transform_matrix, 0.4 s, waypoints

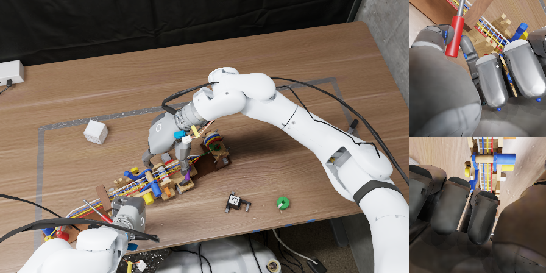R 455 94 215, -12 -10 -99, -46 -88 15, 77, tips -73 -118 233, -71 -211 234, -30 -145 134, -9 -147 131, 10 -153 122. L 350 267 170, 48 67 -57, 58 -73 -37, 10, tips -56 159 220, -57 178 222, -30 153 127, -9 155 123, 10 161 115. Camera 47 80 1131, 46 -9 -88, -19 -98 0
right matrix: 0.881 -0.458 -0.118 0.455 -0.470 -0.877 -0.103 0.094 -0.056 0.147 -0.988 0.215; gripper: 0.077; thumb: -0.073 -0.118 0.233; index: -0.071 -0.211 0.234; middle: -0.030 -0.145 0.134; ring: -0.009 -0.147 0.131; little: 0.010 -0.153 0.122
left matrix: 0.658 0.578 0.483 0.350 0.152 -0.730 0.666 0.267 0.737 -0.365 -0.568 0.170; gripper: 0.010; thumb: -0.056 0.159 0.220; index: -0.057 0.178 0.222; middle: -0.030 0.153 0.127; ring: -0.009 0.155 0.123; little: 0.010 0.161 0.115

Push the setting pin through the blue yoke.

right matrix: 0.935 -0.327 -0.139 0.454 -0.352 -0.907 -0.232 0.141 -0.050 0.266 -0.963 0.215; gripper: 0.080; thumb: -0.073 -0.119 0.234; ring: -0.009 -0.147 0.130
left matrix: 0.729 0.407 0.550 0.336 -0.032 -0.783 0.622 0.210 0.684 -0.471 -0.557 0.150; gripper: 0.000
